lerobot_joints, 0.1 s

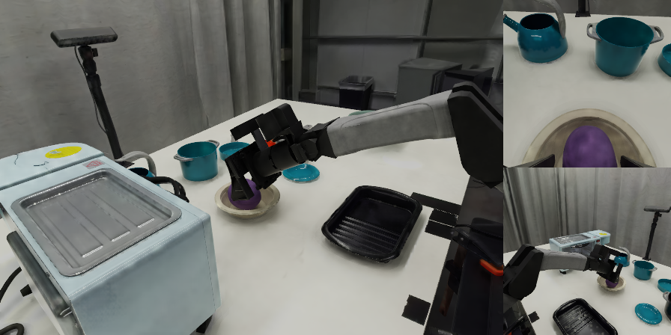R joints -1 145 123 -9 2 0, 670 -22 50, 85 -6 -53, -6 -100 2, 74. Camera 291 506 443, 50 -74 -45, -84 -54 -5
{"j1.pos": -1.4, "j2.pos": 145.0, "j3.pos": 122.9, "j4.pos": -9.5, "j5.pos": 2.2, "j6.pos": 0.5, "grip.pos": 100}

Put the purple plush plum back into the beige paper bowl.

{"j1.pos": -1.4, "j2.pos": 145.3, "j3.pos": 121.5, "j4.pos": -11.5, "j5.pos": 2.0, "j6.pos": 1.6, "grip.pos": 100}
